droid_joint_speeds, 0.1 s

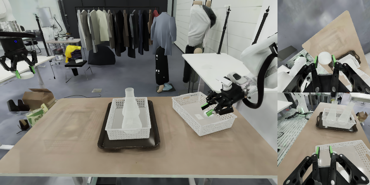R joints -55 10 44 -124 46 103 -139, 489 -325 130, -13 83 -54, 97 22 12, 36. L joints -16 -7 25 -101 2 96 -47, 525 502 320, 1 0 -100, 85 -53 1, 53. Camera -107 -40 553, 88 4 -47, 3 -100 -4

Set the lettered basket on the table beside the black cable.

[-0.07, 0.01, -0.09, 0.11, -0.28, -0.03, -0.09, 0.56, 0.00, 0.03, -0.01, 0.05, 0.01, -0.02, 0.01, 0.85]
